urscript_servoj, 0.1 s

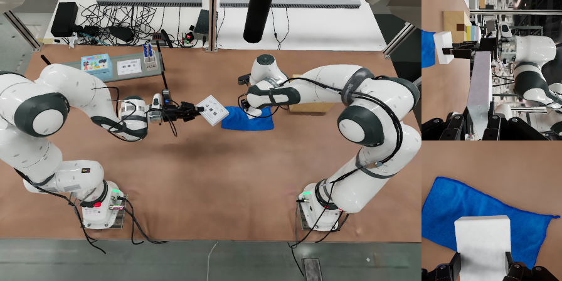R joints 49 13 -14 -127 2 139 13, 445 -212 128, 0 -4 -100, 37 -93 3, 59. L joints 5 7 -40 -150 -126 109 72, 334 54 269, 9 -100 1, 2 1 100, 25. Camera -204 25 1159, 40 -2 -91, 1 -100 2
servoj([0.8633, 0.2283, -0.2442, -2.2094, 0.0377, 2.4231, 0.2224]) # right
rq_move(85) # right
servoj([0.0855, 0.1149, -0.7039, -2.6157, -2.1999, 1.8997, 1.2611]) # left
rq_move(185) # left

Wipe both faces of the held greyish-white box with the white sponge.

servoj([0.8180, 0.3029, -0.2079, -2.2312, 0.1072, 2.5399, 0.0858]) # right
rq_move(198) # right
servoj([0.0831, 0.1084, -0.7040, -2.6246, -2.2005, 1.9094, 1.2793]) # left
rq_move(255) # left
